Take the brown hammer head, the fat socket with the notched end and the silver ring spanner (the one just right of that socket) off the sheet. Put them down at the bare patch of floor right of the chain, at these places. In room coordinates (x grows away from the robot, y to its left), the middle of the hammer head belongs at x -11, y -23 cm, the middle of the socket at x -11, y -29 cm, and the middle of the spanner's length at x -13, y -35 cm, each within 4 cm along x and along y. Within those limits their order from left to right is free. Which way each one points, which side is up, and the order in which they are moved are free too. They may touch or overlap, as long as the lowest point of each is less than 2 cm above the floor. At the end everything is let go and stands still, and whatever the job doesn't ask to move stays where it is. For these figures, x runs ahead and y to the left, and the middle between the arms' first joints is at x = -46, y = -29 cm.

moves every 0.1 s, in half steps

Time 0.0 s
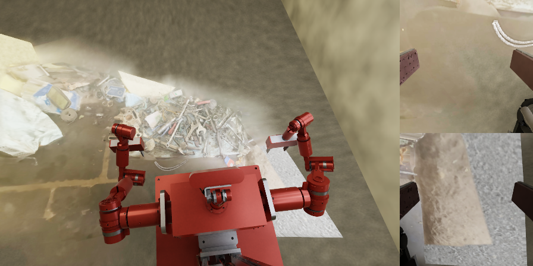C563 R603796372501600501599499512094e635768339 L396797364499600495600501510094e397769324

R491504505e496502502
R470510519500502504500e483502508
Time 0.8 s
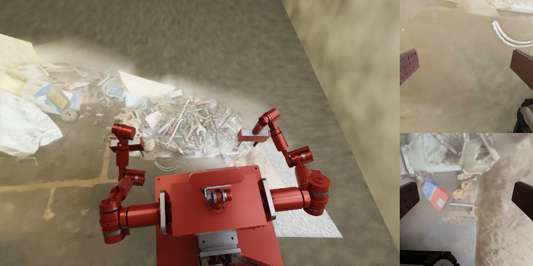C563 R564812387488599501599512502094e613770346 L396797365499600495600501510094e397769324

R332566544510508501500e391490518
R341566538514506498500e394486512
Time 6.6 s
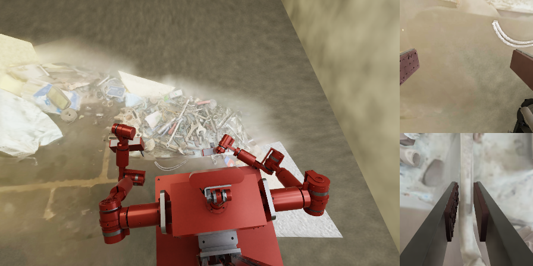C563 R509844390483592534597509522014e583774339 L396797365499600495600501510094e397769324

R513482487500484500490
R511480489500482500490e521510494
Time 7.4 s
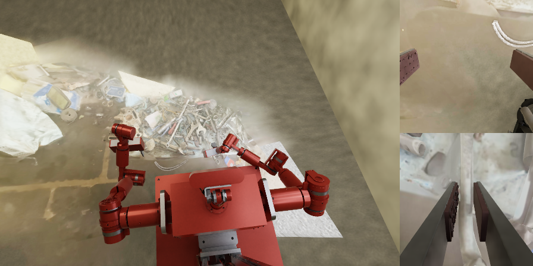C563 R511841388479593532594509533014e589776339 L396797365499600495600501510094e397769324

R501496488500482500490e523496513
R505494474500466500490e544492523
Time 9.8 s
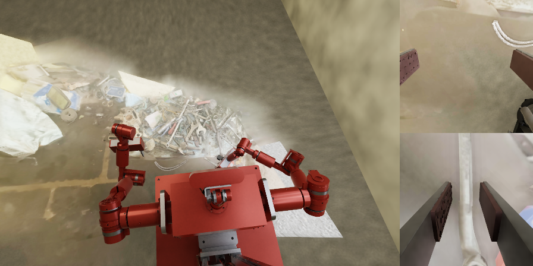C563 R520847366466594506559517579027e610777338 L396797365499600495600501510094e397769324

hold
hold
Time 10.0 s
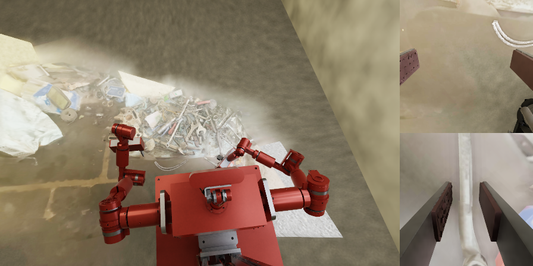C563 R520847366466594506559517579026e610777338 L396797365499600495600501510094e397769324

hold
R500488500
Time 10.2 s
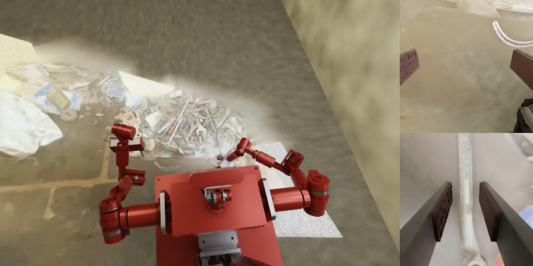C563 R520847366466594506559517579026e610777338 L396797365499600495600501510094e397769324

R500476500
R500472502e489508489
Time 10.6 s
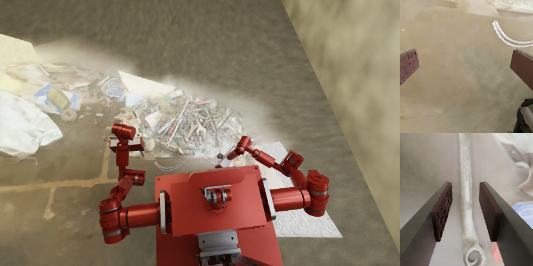C563 R521841366467594506561516578028e608778337 L396797365499600495600501510094e397769324

R497476512498514498505
R498480518498518498509
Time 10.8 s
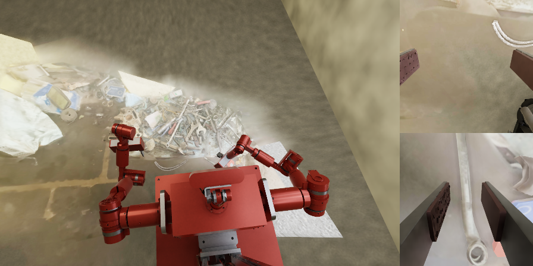C563 R520840367468594507564516575031e607778338 L396797365499600495600501510094e397769324

R498482520496522498507
R498484522496524498510
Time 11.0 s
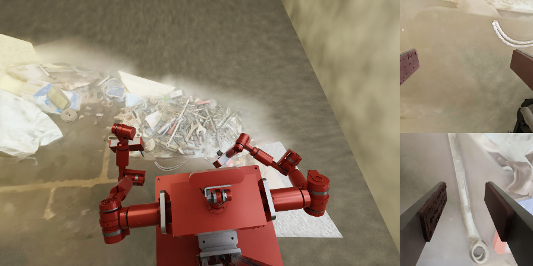C563 R520837370470595509572517567041e604777339 L396797365499600495600501510094e397769324

R498484522496524498508e474498501
R499492512498514498500
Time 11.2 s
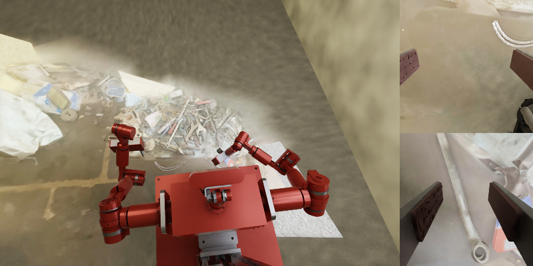C563 R520835372471595511577517561045e602777339 L396797365499600495600501510094e397769324

hold
hold
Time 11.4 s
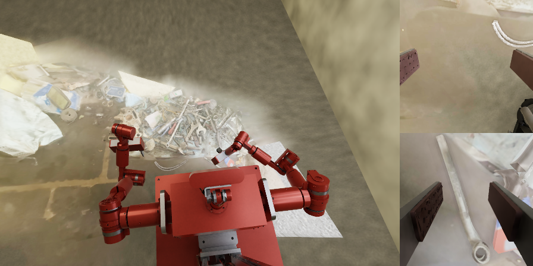C563 R520835373471595511578517561045e601777339 L396797365499600495600501510094e397769324

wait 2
R493500507500502500500e494498503
R477502524502510502500e479494508
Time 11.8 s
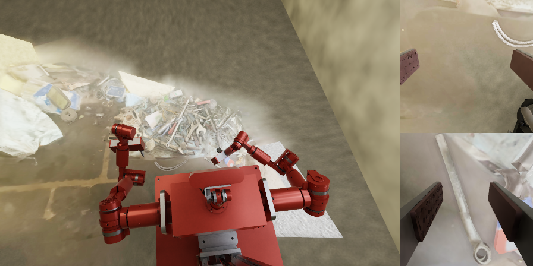C563 R519836373472595511579517559045e600777339 L396797365499600495600501510094e397769324

R457506543504520504500e460488514
R441508562506526505500e444480518
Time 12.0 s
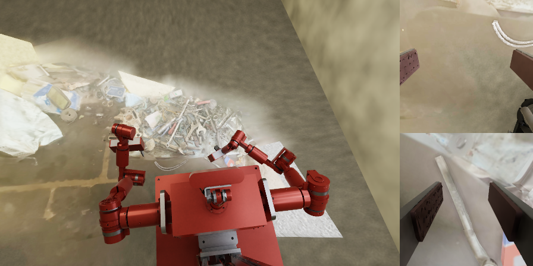C563 R515836377471595514583517554045e597776340 L396797365499600495600501510094e397769324

R433506573508530505500e431474520
R433504579509534505500e426470518
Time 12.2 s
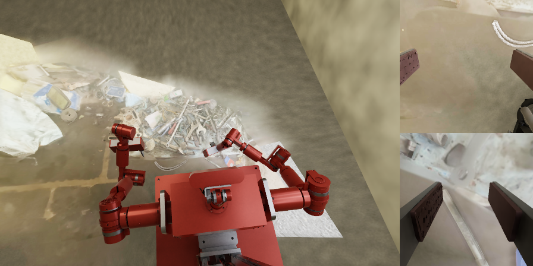C563 R508838385472594519588518544045e590773342 L396797365499600495600501510094e397769324

R435502579512532503500e422466513
R438498571514528504500e424464510
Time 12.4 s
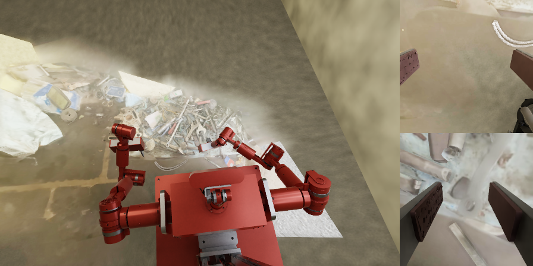C563 R501838394474593527593517533045e582770344 L396797365499600495600501510094e397769324

R446494564514526504500e433464507
R458492554512520503500e443468502
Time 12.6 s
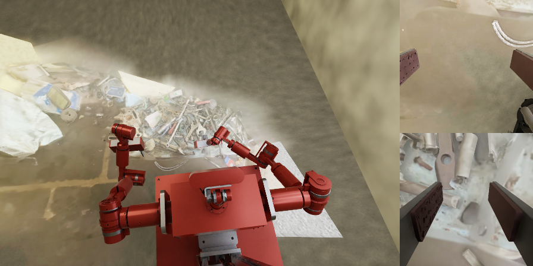C563 R495838403476590536596517522045e573765345 L396797365499600495600501510094e397769324

R469490541510514503500e458476499
R481494522506508503500e476486499
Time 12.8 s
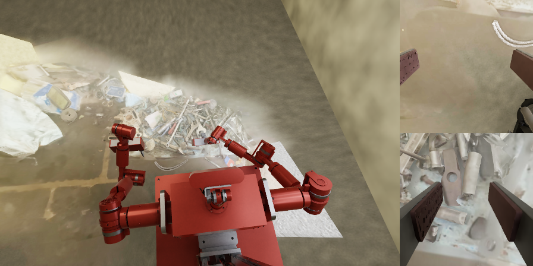C563 R492837406477589539597517518045e569763345 L396797365499600495600501510094e397769324

R491496507e492496499
hold
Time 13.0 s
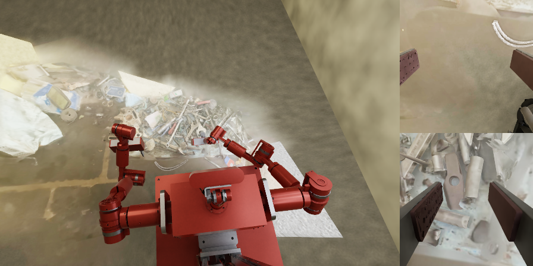C563 R491837407477589540597517518045e568762345 L396797365499600495600501510094e397769324

hold
hold
hold
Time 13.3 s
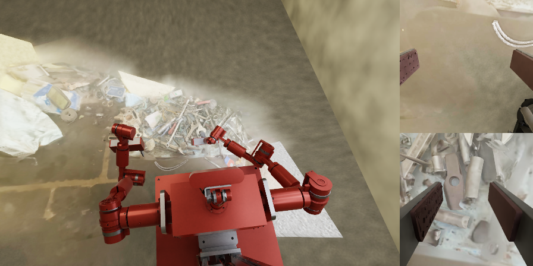C563 R491837407477589540597517517045e568762345 L396797365499600495600501510094e397769324

R502510504500502500483
R501518508500504498483
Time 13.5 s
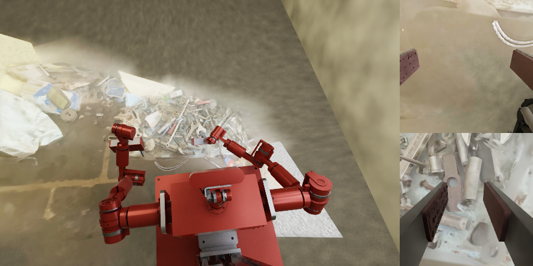C563 R492838407477589540597517517035e568762344 L396797365499600495600501510094e397769324

R501520510500504498493
R499518510502504500500e482502484
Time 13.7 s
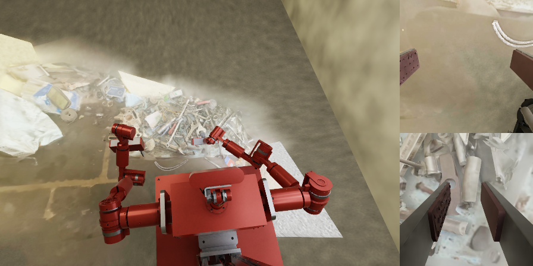C563 R492840409479588541598517515029e565761343 L396797365499600495600501510094e397769324

R499520508e482502484
R499520506500502500500
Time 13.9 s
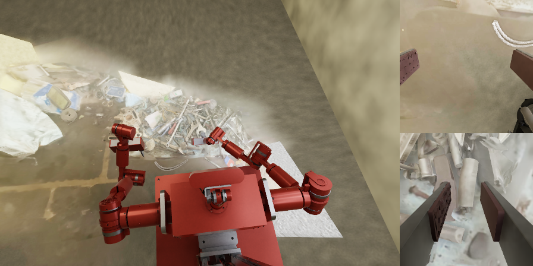C563 R492843410479588542598516514029e564762342 L396797365499600495600501510094e397769324

R500520504
R500522504
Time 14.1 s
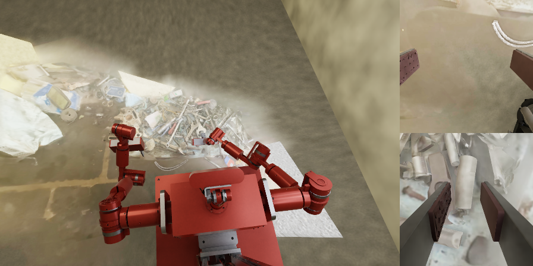C563 R492845410480588542598516513029e562761341 L396797365499600495600501510094e397769324

R506514503500492500500
R516506502500484500500
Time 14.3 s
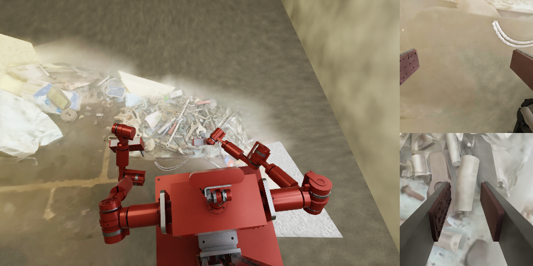C563 R492845411477588541597516518029e563762342 L396797365499600495600501510094e397769324

R520504502498484500500
R524506501498484500500
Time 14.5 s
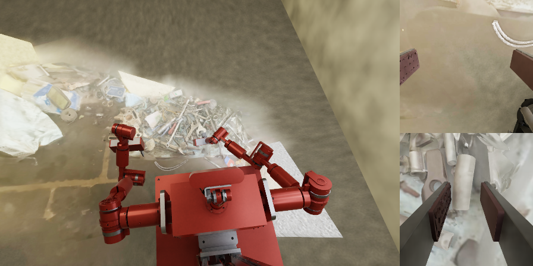C563 R493845411475588540596517523029e566763342 L396797365499600495600501510094e397769324

R512506499501496492500
R502506496504508482500
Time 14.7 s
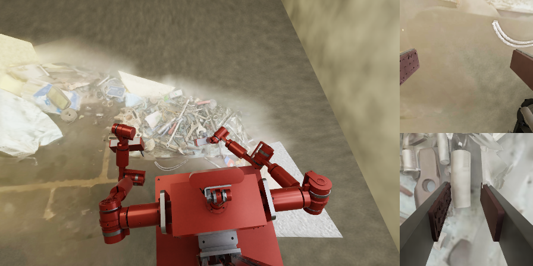C563 R496847411478589540596513524029e566763342 L396797365499600495600501510094e397769324

R496506496504504486500
R496506502
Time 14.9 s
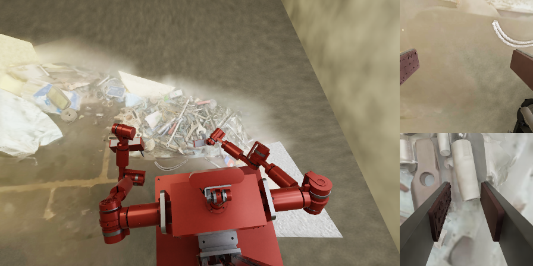C563 R495848410482590541597509523029e562761341 L396797365499600495600501510094e397769324

R498502502500500500471
R500500500500500500471
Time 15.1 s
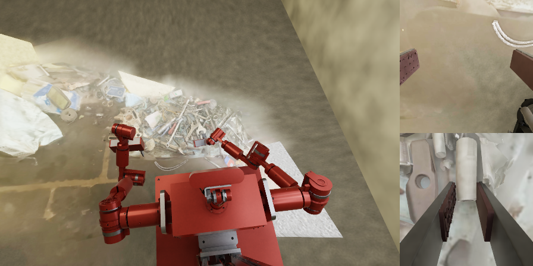C563 R495848411483590541597508523019e561760341 L396797365499600495600501510094e397769324

R502500500500500500482
R500500500500500500482
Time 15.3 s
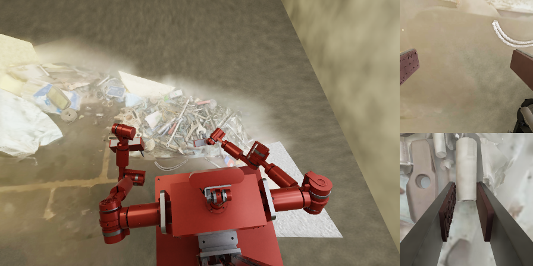C563 R495848411483590541597508523019e561760341 L396797365499600495600501510094e397769324

R498500500500500500482
R503500490
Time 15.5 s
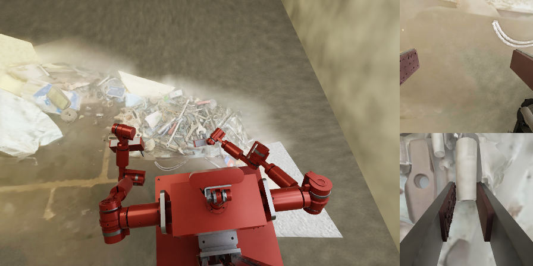C563 R495848410483590541597508523019e562761341 L396797365499600495600501510094e397769324

R508500483
R512502479
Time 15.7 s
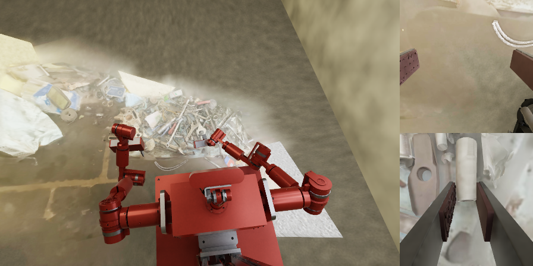C563 R496847408482590541597509523019e564763341 L396797365499600495600501510094e397769324

R516502482
R507502489e512518487
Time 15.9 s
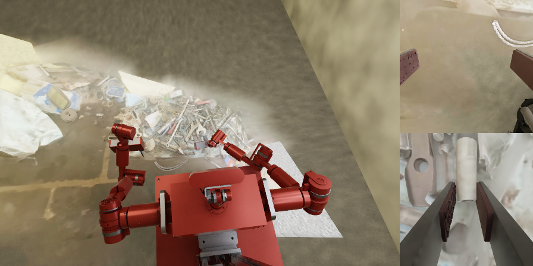C563 R497847407482590541597508523019e567765341 L396797365499600495600501510094e397769324

R509498489498494500490e515518490
R510490483498488500490
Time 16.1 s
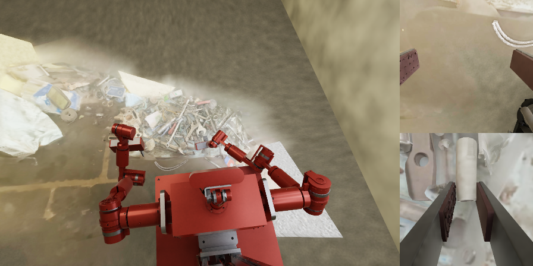C563 R498847406482590540596508525019e568767339 L396797365499600495600501510094e397769324

R510486487496484500490
R509484489496480500490
